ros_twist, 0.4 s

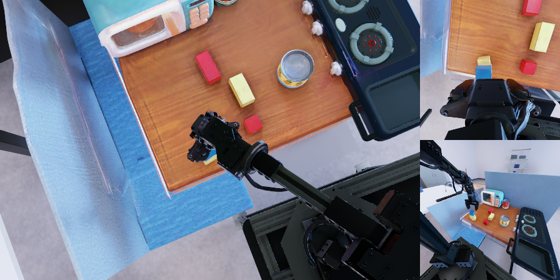R 229 155 125, -1 0 -100, 25 -97 0, 50. Camera 149 188 956, 11 -4 -99, -34 -94 0

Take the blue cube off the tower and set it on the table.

twist: {linear: {x: -0.008, y: 0.008, z: -0.022}, angular: {x: -0.02, y: 0.03, z: 0.03}}
gripper: {position: 0.051}
